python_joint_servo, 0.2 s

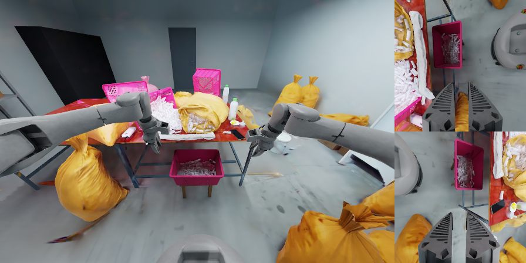R joints 7 -71 -63 -119 -13 -45 70, 578 -310 162, 37 0 -93, 93 1 37, 42. L joints -23 58 76 -108 11 49 -78, 593 255 176, 26 0 -97, -97 0 -26, 42. Base. Camera 47 24 659, 83 0 -55, 0 -100 0
right.servo_j([0.122, -1.241, -1.091, -2.075, -0.220, -0.784, 1.229])
right.gripper.move(0.042)
left.servo_j([-0.405, 1.009, 1.334, -1.886, 0.197, 0.853, -1.365])
left.gripper.move(0.042)
base.move(0.000, 0.000, 0.000)

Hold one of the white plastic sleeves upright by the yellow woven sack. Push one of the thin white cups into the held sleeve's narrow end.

base.move(0.010, 0.002, 0.003)
